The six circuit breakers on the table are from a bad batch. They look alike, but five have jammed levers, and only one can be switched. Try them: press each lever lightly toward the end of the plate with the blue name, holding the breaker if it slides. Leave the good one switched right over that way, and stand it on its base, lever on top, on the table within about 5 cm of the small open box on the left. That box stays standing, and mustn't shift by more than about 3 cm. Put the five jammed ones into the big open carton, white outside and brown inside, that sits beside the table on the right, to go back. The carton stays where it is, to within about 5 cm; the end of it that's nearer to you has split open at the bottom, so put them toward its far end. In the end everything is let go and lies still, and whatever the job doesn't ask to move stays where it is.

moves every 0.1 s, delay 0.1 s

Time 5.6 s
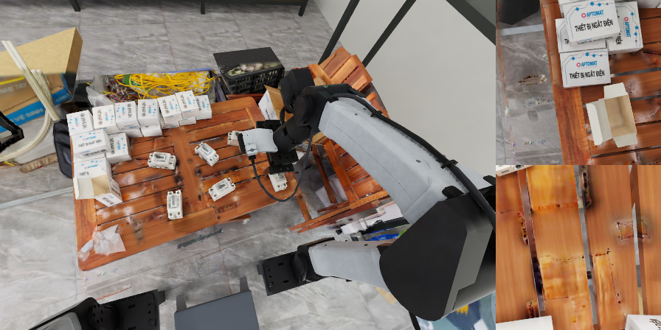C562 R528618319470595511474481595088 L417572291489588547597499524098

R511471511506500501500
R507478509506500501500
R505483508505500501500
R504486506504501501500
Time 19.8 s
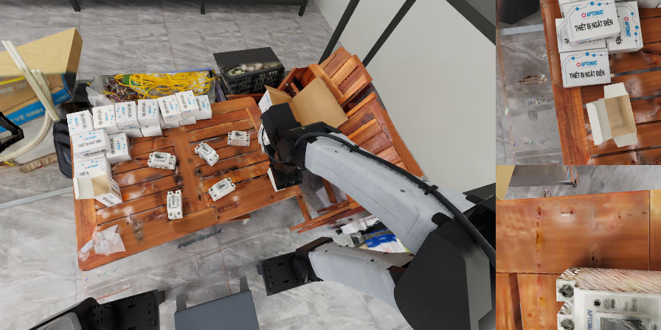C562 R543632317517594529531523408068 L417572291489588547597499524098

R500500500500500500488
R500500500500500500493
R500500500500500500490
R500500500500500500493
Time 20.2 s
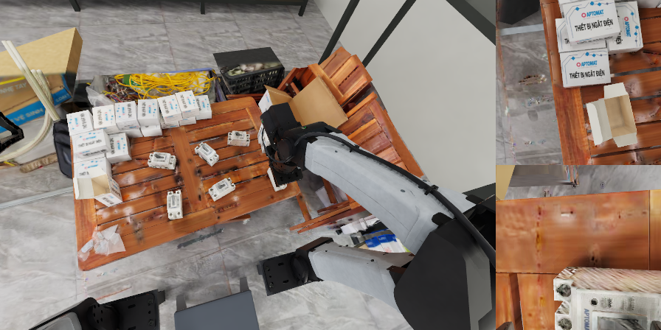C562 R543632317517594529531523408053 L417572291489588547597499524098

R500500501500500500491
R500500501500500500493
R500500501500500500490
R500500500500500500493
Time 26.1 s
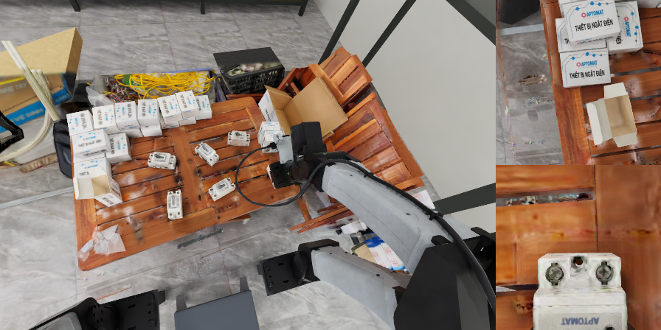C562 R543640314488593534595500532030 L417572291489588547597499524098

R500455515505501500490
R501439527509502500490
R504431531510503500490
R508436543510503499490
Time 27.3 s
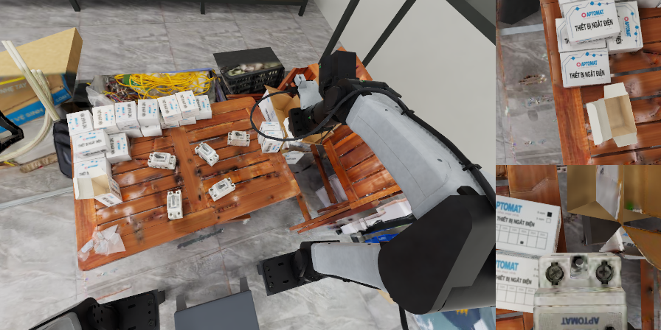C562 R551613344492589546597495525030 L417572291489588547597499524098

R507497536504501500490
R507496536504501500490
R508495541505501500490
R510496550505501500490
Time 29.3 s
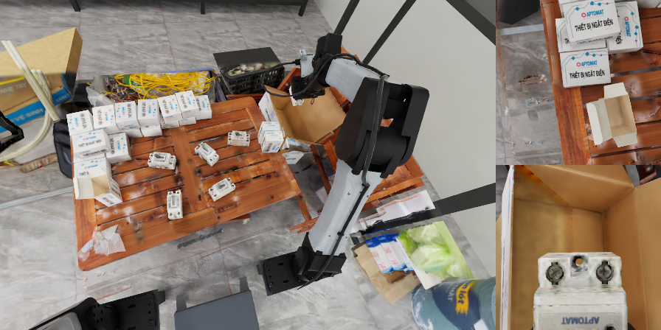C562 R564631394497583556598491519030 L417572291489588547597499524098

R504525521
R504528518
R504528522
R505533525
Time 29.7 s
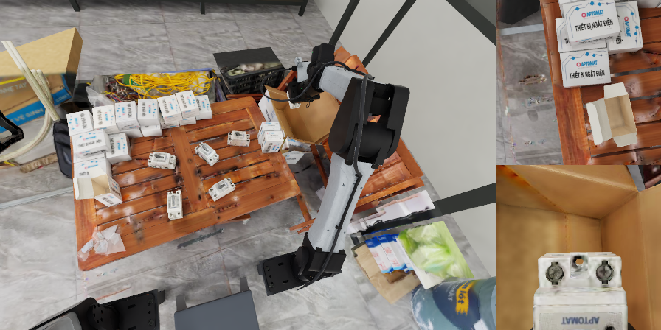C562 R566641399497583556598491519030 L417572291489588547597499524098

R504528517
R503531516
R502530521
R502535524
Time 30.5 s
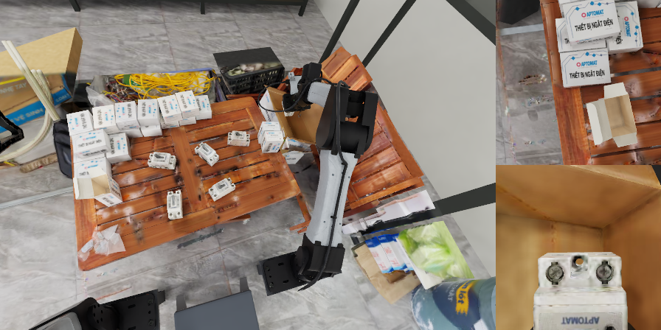C562 R568662407497583556598491519030 L417572291489588547597499524098

R499526515
R499521512
R498516512
R498512512
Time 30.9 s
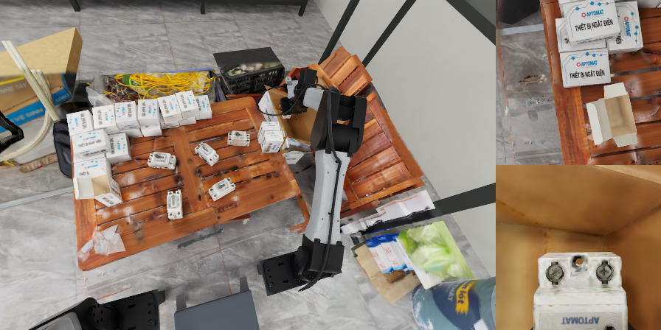C562 R568670409497583555598491519030 L417572291489588547597499524098

R498511512
R498512510
R497513509
R497513509
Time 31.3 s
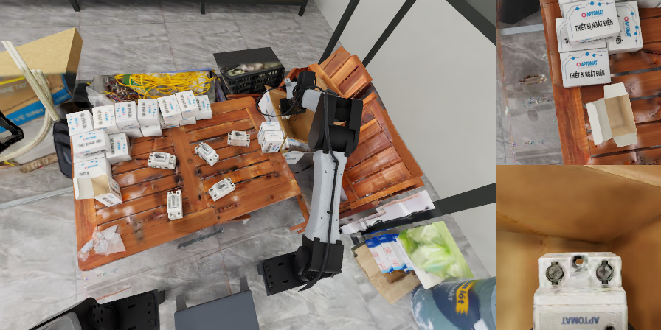C562 R568672410497583556598491519030 L417572291489588547597499524098

R497512509
R497509509
R497506507
R496504507
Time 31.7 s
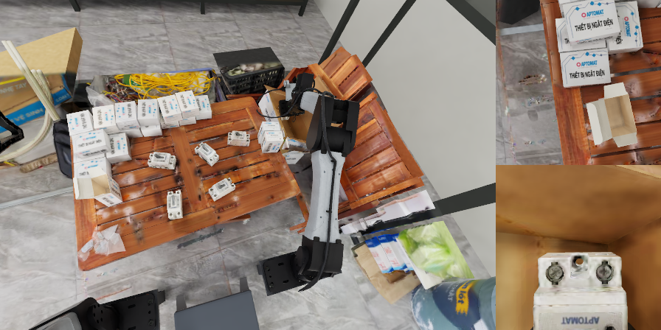C562 R568675411497583556598491519030 L417572291489588547597499524098

R496504506
R496504506
R497504506
R497504506
R496504506
R496504506
R496504506
R497504506
R496504506
R497504504
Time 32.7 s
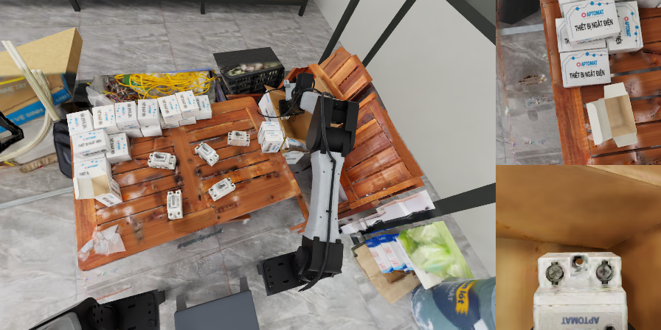C562 R568675412497583556598491519030 L417572291489588547597499524098

R497503504
R496503504
R496503503
R497503503
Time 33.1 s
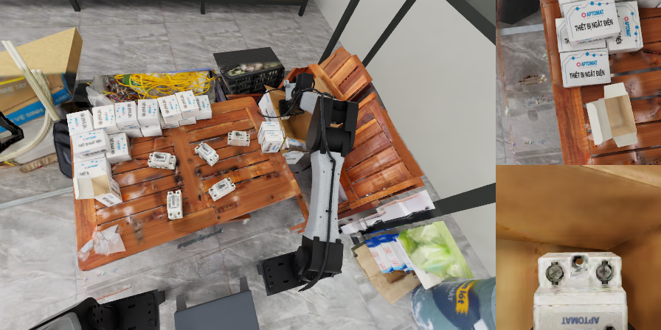C562 R568675412497583556598491519030 L417572291489588547597499524098

R497503503
R496503503
R496503503
R496503503
R497503503
R497503503
R498503502
R498503502
R498502502
R498502502
R497502502500500500516
R497502502500500500516
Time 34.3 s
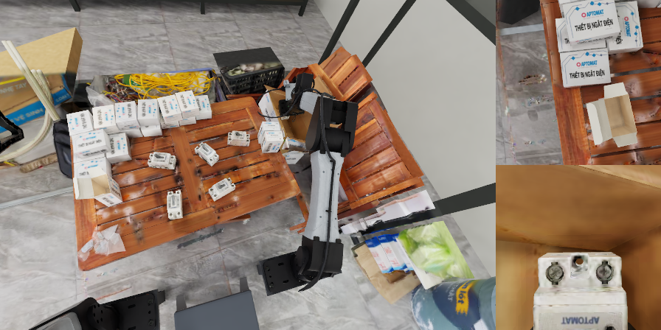C562 R568675412497583556598491519031 L417572291489588547597499524098

R498502502500500500514
R498504501
R498505500
R498505500
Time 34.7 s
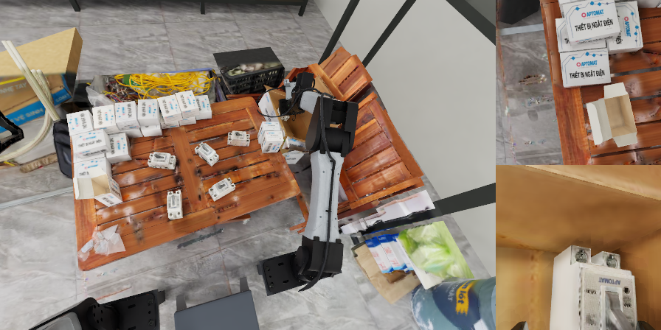C562 R568674413497582557598491518045 L417572291489588547597499524098

R498499496
R499492494
R499478489
R499462485
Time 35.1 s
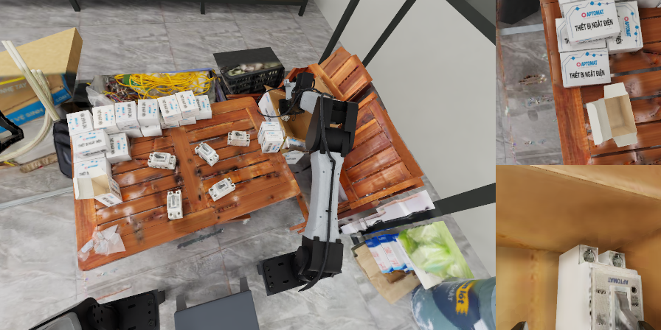C562 R568675411497583556598491519045 L417572291489588547597499524098

R498439483500500499500
R498420485502501499500
R496412483501502498500
R494416480500504497500
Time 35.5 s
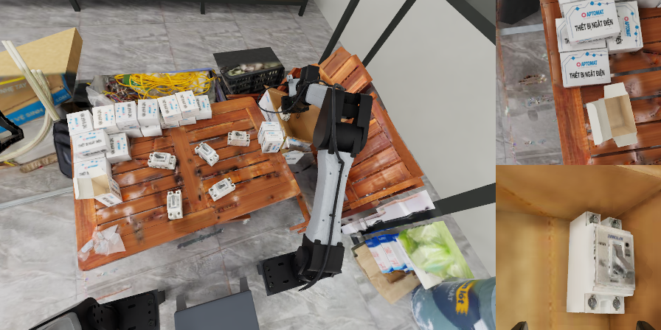C562 R567657405497585553598492519045 L417572291489588547597499524098

R493424475498505496500
R489429472496506495500
R483434468496507495500
R480433468497508495500
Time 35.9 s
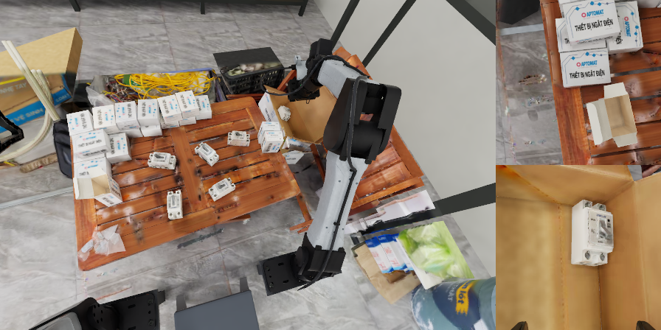C562 R565637395501589546598490517045 L417572291489588547597499524098

R478441470500508496500
R478451471501507496500
R478462469500507496500
R486478474498506497500
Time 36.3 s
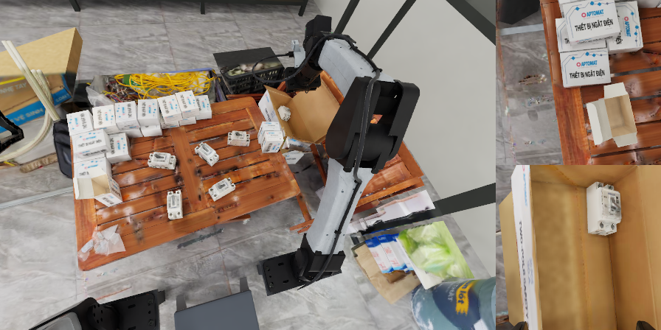C562 R556621387505589544598487514045 L417572291489588547597499524098

R484487473498506497531
R480490468497507497531
R474489462496507497515
R479486472499506498500
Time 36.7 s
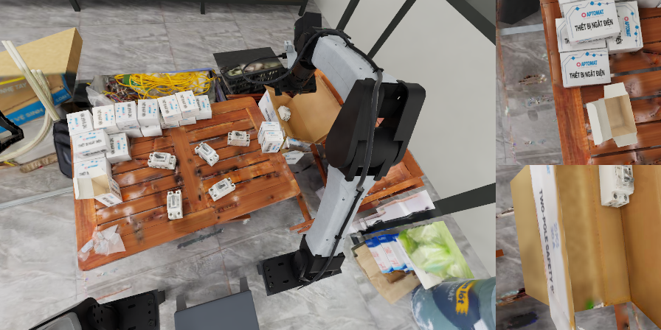C562 R549620378508592539598486512076 L417572291489588547597499524098

R481487473500506498500
R481491469499507497500
R476494463497507496500
R480493471499506497500
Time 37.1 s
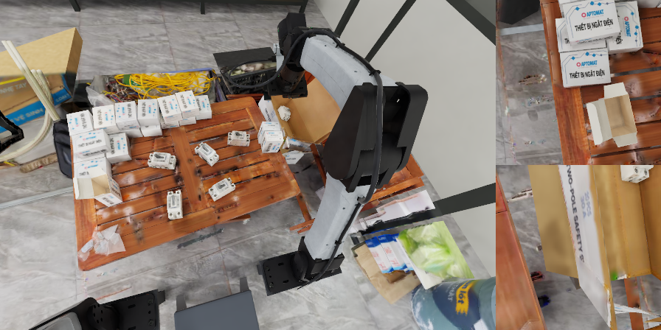C562 R541619370511593536598485510076 L417572291489588547597499524098

R482493472500507497500
R482494469499507496500
R477494463498507496500
R482494472499506497500
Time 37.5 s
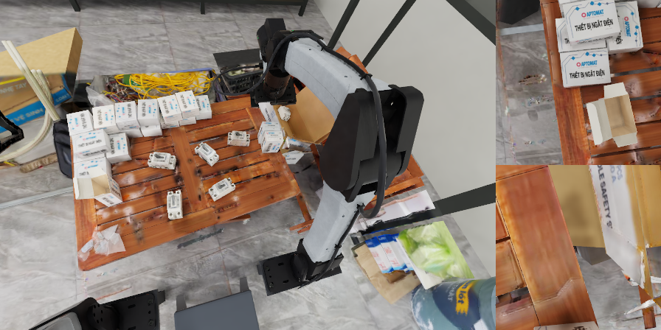C562 R532619362513594532598483508076 L417572291489588547597499524098

R483495473500507497500
R483497470500508497500
R478499464499508496500
R483497472500506497500
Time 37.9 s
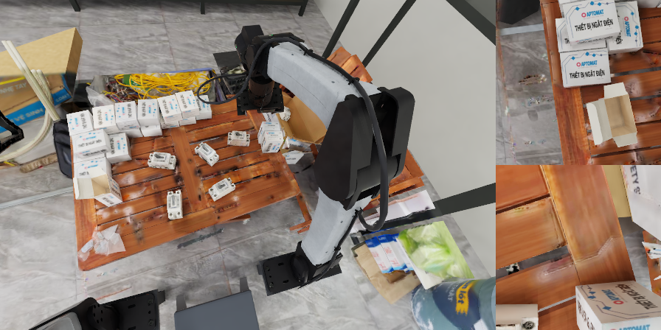C562 R523620353516595529598482506076 L417572291489588547597499524098

R487504478501506497500
R491510481501507497500
R491514481500506497500
R490512484501505497500
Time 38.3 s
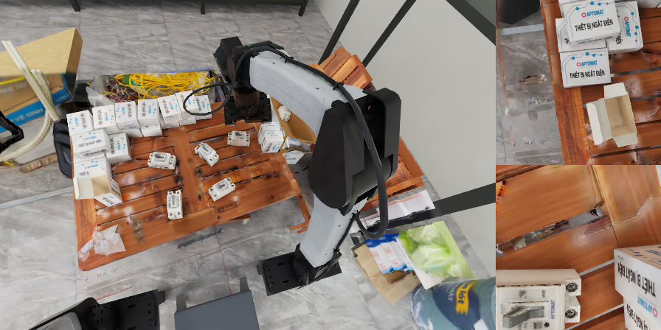C562 R517624347517595526598481504076 L417572291489588547597499524098

R495510488501504497500
R500512492501504497500
R502513495500503496500
R503514495500503496500
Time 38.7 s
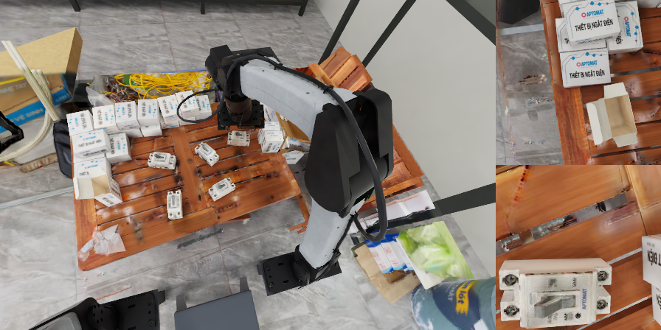C562 R515626346517595527598482501076 L417572291489588547597499524098

R503515496500502496500
R503517495499502495500
R504518495498501495500
R503518495499501495500
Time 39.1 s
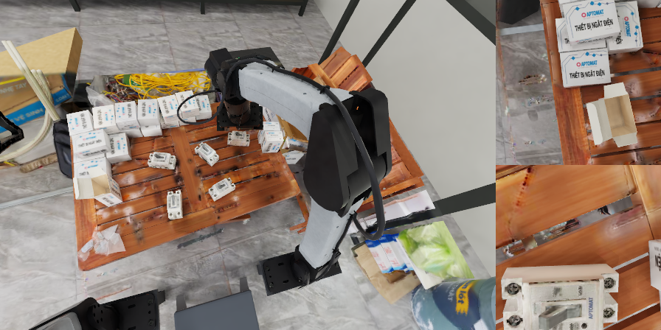C562 R514628347517595528598482501076 L417572291489588547597499524098

R504515494499501495500
R505512493498501495500
R505510494499501496500
R505509494499501496500
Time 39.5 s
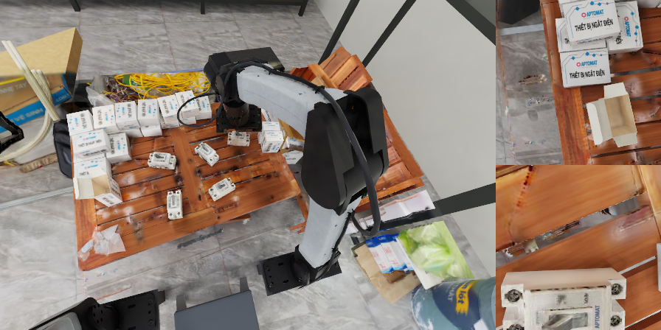C562 R514630347517595528598482501076 L417572291489588547597499524098

R505509494499501495500
R505507494499501496500
R505507494499501496500
R505508494499502496500
R505507494499501496500
R505507494499501496500
R505507494499501496500
R505507494498501495500
R505507494499501496500
R504507495499501496500
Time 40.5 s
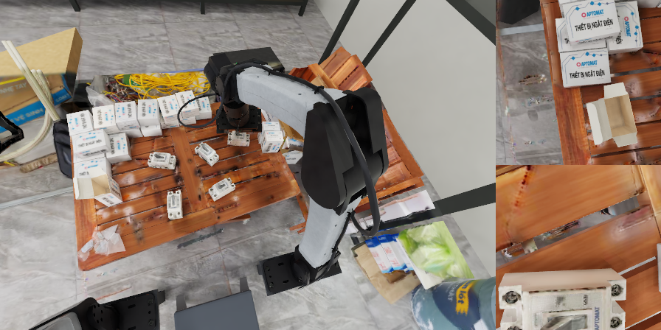C562 R514631346518595528598481501076 L417572291489588547597500524098

R503506495499501496500
R503505496499501497500
R503505496499501497500
R503505496499501497500
R503505496499501497500
R503505496499501497500
R503505496499501497500
R502504496499501497500
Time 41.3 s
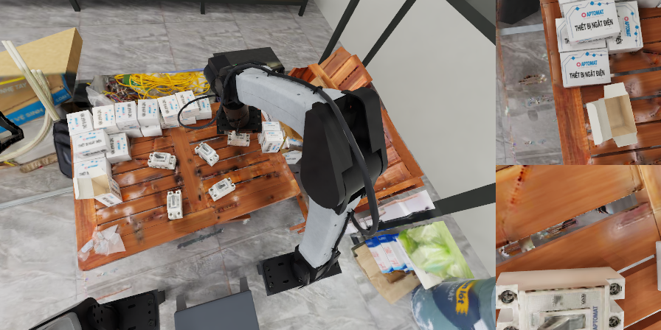C562 R515631346519594527598480500076 L417572291489588547597500524098

R502503496
R502502498
R502501499
R502501499
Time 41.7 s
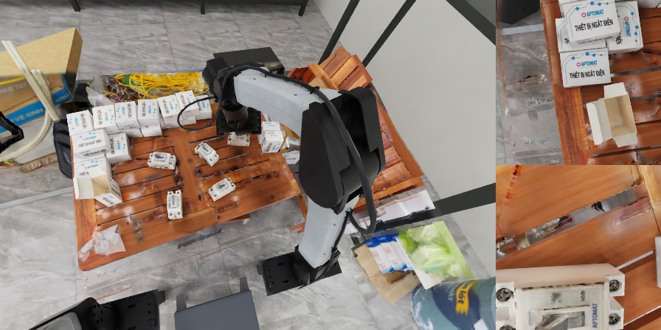C562 R515632345520594527598479500076 L417572291489588547597500524098

R501501499500500500489
R501501499500500500489
R501501499500500500494
hold
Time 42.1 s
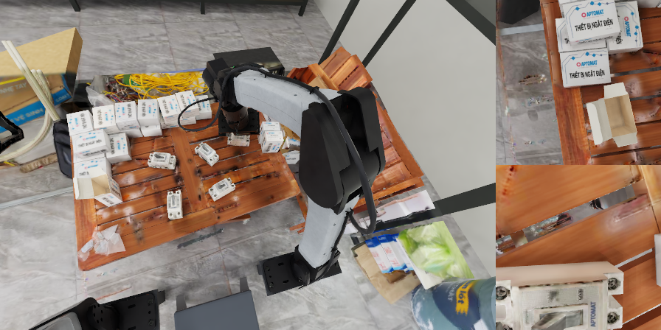C562 R515633345521594526598478500066 L417572291489588547597500524098

hold
hold
R500499501500500500488
R500499501500500500488
R500498501501500500494
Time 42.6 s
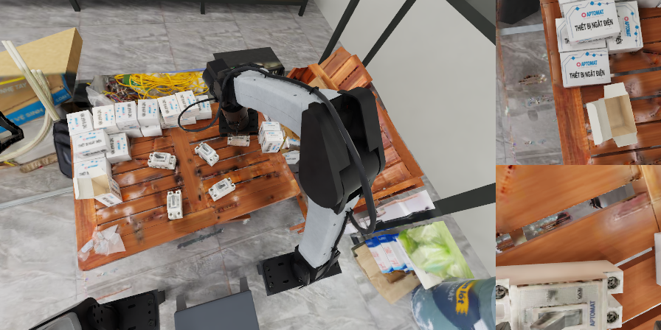C562 R515633345521594526598478500054 L417572291489588547597500524098

hold
hold
hold
R500498501500500500489
R500499501500500500489
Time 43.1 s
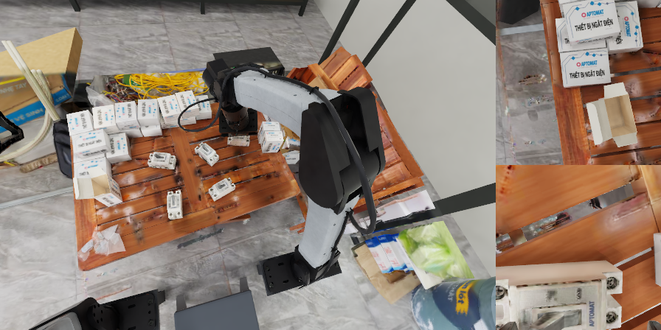C562 R515633345521594526598478500048 L417572291489588547597500524098

R500499501500500500494
hold
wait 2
R500498501500500500494
R500499501500500500494
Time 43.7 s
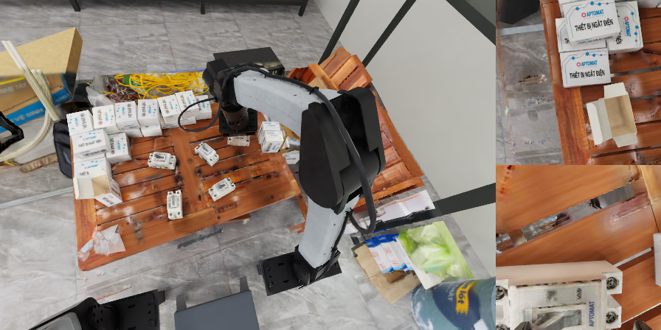C562 R515633345521594526598478500040 L417572291489588547597500524098

hold
hold
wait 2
R500499501500500500493
R500499501500500500493
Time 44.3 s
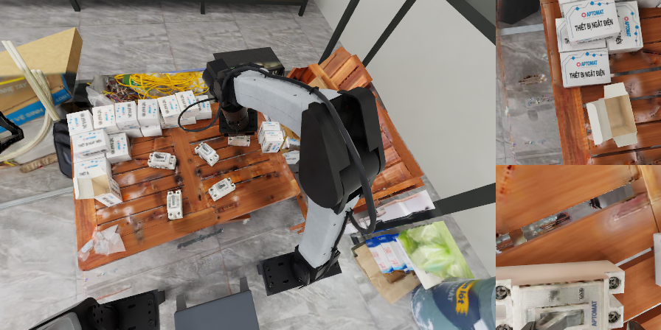C562 R515633345521594526598478500034 L417572291489588547597500524098

hold
R499499501
R499498502
R499498502
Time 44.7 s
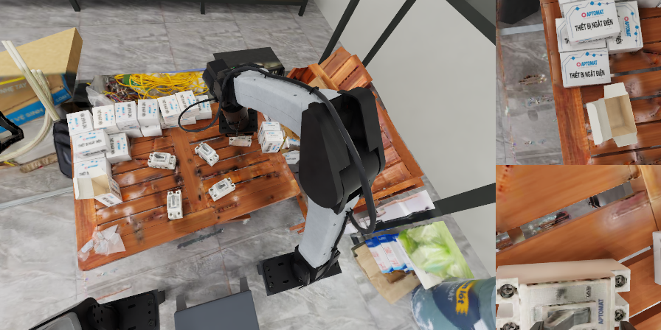C562 R516633345521594526597478500031 L417572291489588547597500524098

R499498502501500501493
R499498502501500501493
R499498502
R499498502
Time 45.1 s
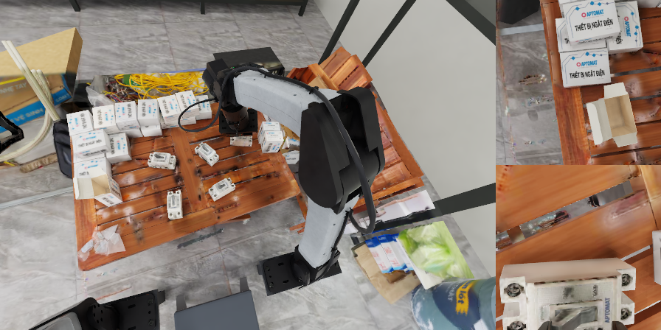C562 R516633345522594525597478500025 L417572291489588547597500524098

R499498502
R499498502
R499498502501500501494
R499498502501500501494
R499499502
R499499502
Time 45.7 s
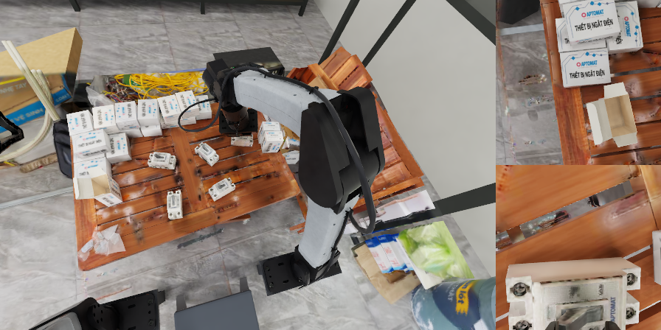C562 R515633345522594525597478500019 L417572291489588547597500524098

R499498501
R499498501
R499499501
R499499502
R499499502
R499498502
R499499501
R499499501
R499499501
R499499501
R499499501
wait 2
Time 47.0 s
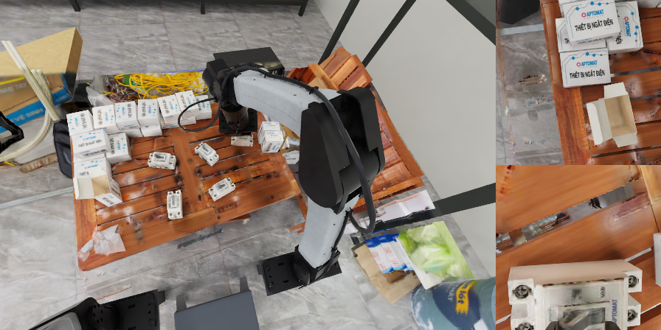C562 R515633345521594526598478500019 L417572291489588547597500524098

hold
R500499500496479494540
R500499500491459488540
R501499499487441483521
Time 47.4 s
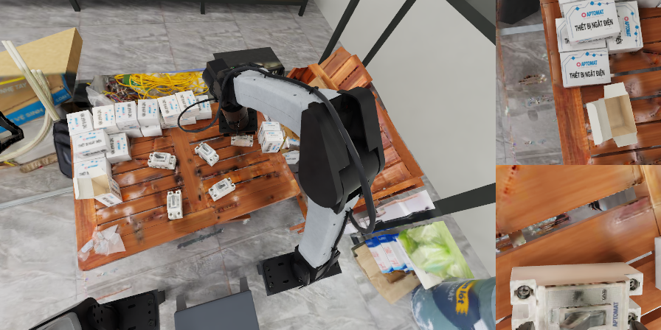C562 R515633345521594526596475513058 L417572291489588547597500524098

R501499499485433480500
R500499499484428479500
R500499499484426478500
R501499499483425478500
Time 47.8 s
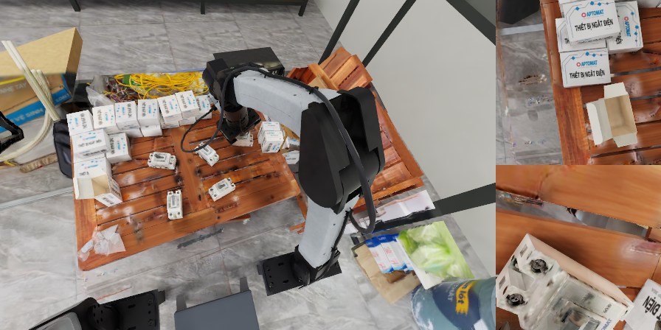C562 R515633345521594526561467572060 L417572291489588547597500524098

R501499499483425478500
R502505500484445490500
R502510500483465500500
R501510500486482505500
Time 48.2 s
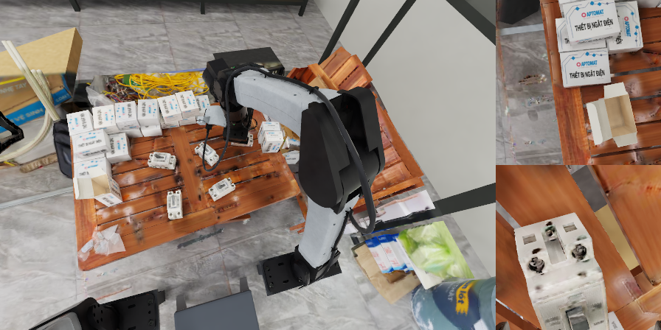C562 R516633345518595524506475597060 L417572291489588547597500524098

R500512501487490508500
R497512499488493509500
R497513499487495510500
R497512498488496510500
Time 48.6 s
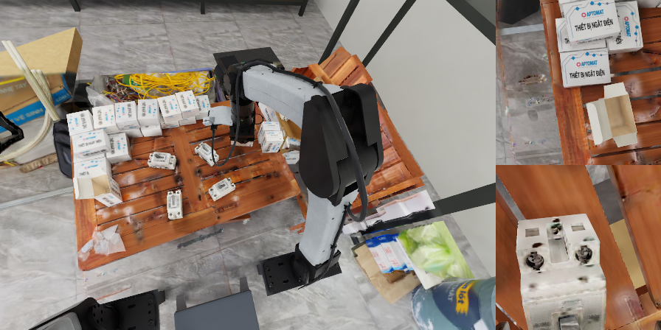C562 R517636346511598515502485599060 L417572291489588547597500524098

R496512499488497510500
R496511498488497511500
R496510499490498510500
R496507498493498507500
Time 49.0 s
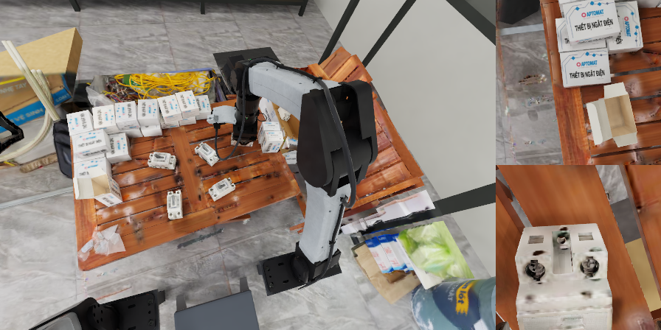C562 R518639347504600506502494600060 L417572291489588547597500524098

R495504498495498505500
R495502498496498504500
R496502498497499503500
R497503498497499503500
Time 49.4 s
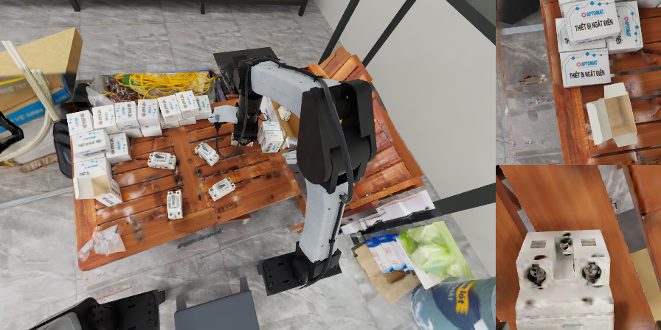C562 R517639347501600504501496600060 L417572291489588547597500524098

R498503498497499502500
R498504498497499502500
R498503498497499502500
R498503498497499502500
R498503498497499502500
R498503498497499502500
R498503498497499502500
R498503499498499502500
R499502500
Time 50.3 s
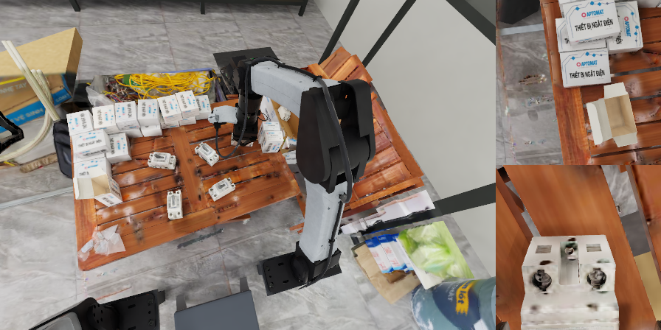C562 R516640346500600502500498600060 L417572291489588547597500524098

hold
hold
hold
hold
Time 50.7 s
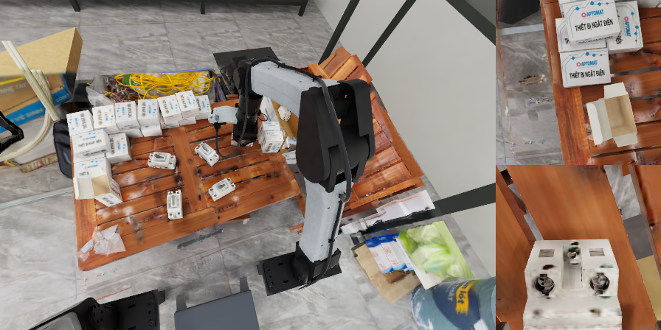C562 R516640346499600502500498600060 L417572291489588547597500524098

hold
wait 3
R500500500500500500460
R500500500500500500460
R500500500500500500460
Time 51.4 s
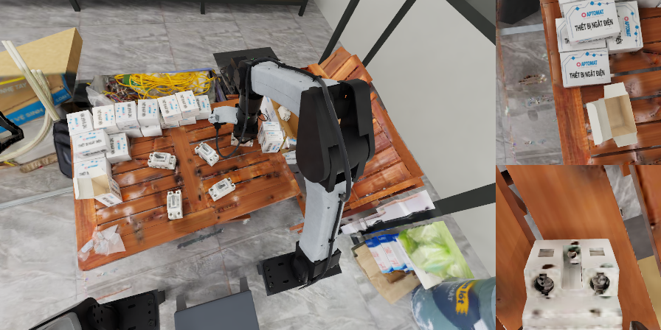C562 R516640346499600502500498600030 L417572291489588547597500524098

R501500500500500500470
R501500500500500500470
R500500500499500500470
R500492499
R500484501
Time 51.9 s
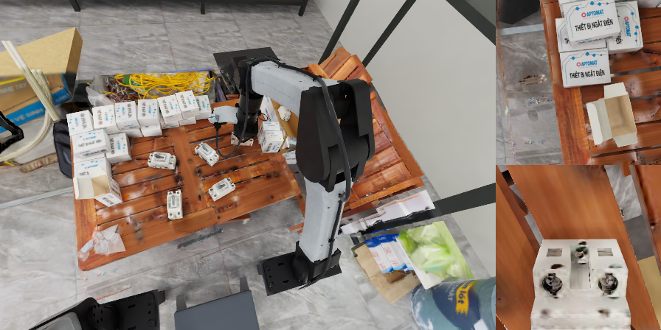C562 R517640346499600501500499600030 L417572291489588547597500524098

R499474501502505503490
R498467503503510506490
R499456502504517509490
R497444504506522511490
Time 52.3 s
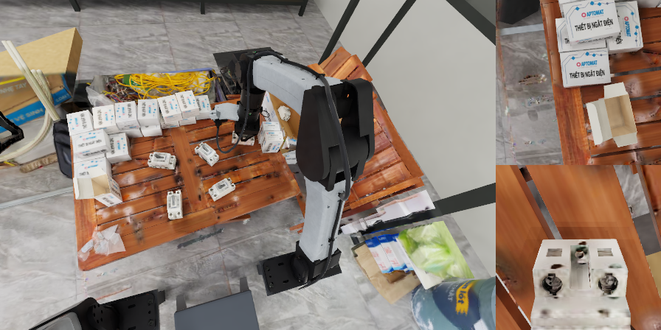C562 R517635345498600497506503600030 L417572291489588547597500524098

R497434506508525513490
R497431507508526514490
R505437512507527515490
R512444517506528515490
